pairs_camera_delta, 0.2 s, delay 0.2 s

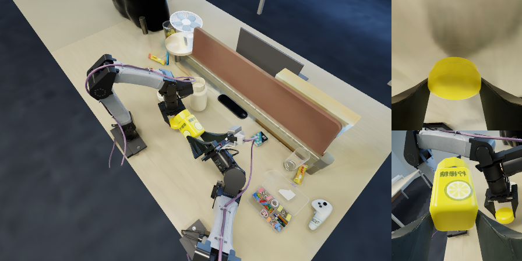R 1 15 650, -57 -81 15, 63 -32 71, 54. L -100 -44 969, -1 51 86, 92 -32 21, 64. Camera 877, -1 -51 -86

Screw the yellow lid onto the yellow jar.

R: position x=+19 y=+15 z=+20 rotation rx=+5.4 ry=+9.7 rz=-2.2 grip=-41 | L: position x=+17 y=-13 z=-68 rotation rx=-10.4 ry=+16.4 rz=-3.3 grip=-41
